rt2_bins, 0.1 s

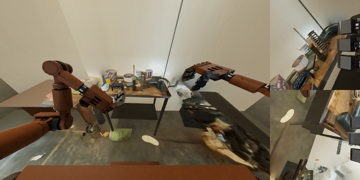R 555 -428 237, -7 3 -100, -81 58 7, 92, tips -131 -38 142, -197 -143 126, -174 -174 123, -148 -200 110. L 509 189 204, 100 0 0, 0 -100 0, 65, tips -133 55 133, -158 129 129, -134 157 128, -107 180 117. Base. Head 0 36. Camera 82 1 543, 81 0 -59, 0 -100 0

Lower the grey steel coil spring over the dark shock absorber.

0 128 128 128 128 128 128 51 128 128 128 128 128 128 128 128 128 128 128 128 128 128 128 128 128 128 119 128 128 128 128 128 128 128 128 128 128 128 128 132 129 128 128 128
